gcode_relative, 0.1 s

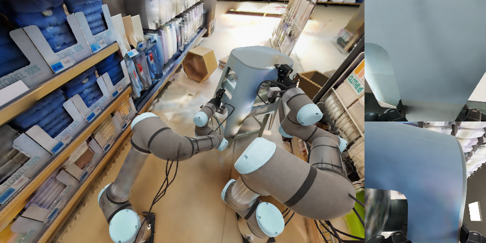R 569 -427 586, 100 1 6, -6 3 100, 70. L 689 -238 358, 79 -61 -6, -4 4 -100, 74. Camera -111 67 969, 68 -3 -73, -4 -100 -1

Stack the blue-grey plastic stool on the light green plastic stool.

T1 G91 G1 X0.4 Y0.0 Z-0.9 A0.0 B0.0 C0.0 S30.2
T2 G91 G1 X0.1 Y0.1 Z-0.9 A0.0 B0.0 C0.0 S36.0
